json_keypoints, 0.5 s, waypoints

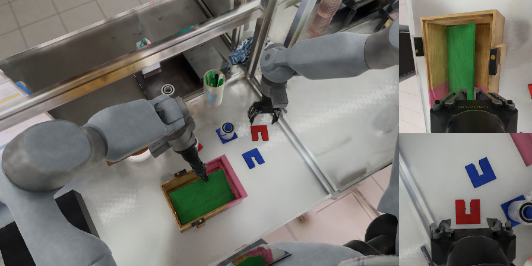R 440 -309 56, -14 5 -99, 38 92 -1, 74. L 339 -32 78, -43 -18 -88, 90 3 -45, 15. Camera 129 85 988, 37 -17 -91, -42 -91 0
{"right": {"points": [456.6, -315.0, 175.0, 422.4, -352.4, 56.5, 458.2, -265.9, 55.9]}, "left": {"points": [391.5, -10.5, 184.4, 355.1, -31.5, 70.6, 323.7, -32.4, 86.2]}}

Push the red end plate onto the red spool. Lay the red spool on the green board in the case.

{"right": {"points": [456.6, -315.0, 175.0, 422.2, -352.5, 56.6, 458.3, -265.7, 55.9]}, "left": {"points": [411.3, 0.2, 245.5, 379.0, -20.9, 130.6, 347.5, -21.8, 144.8]}}
